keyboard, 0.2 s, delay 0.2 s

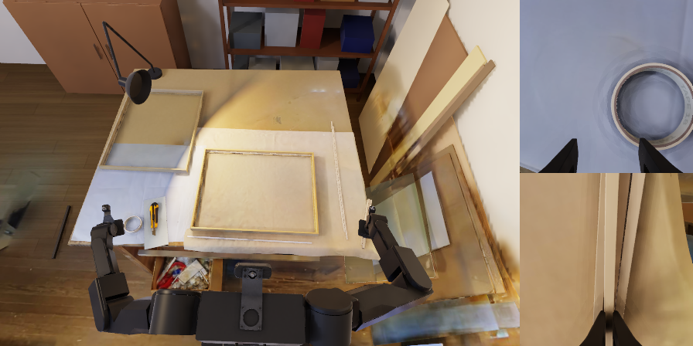R 492 1315 487, 1 100 1, 97 -1 -24, 4. L -626 1257 503, -12 87 48, 97 0 24, 39. Camera 1330, 0 85 53, 100 -1 0

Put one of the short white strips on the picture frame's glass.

R> a9 r24 s1 q1 x4 L> d1 f12 w14
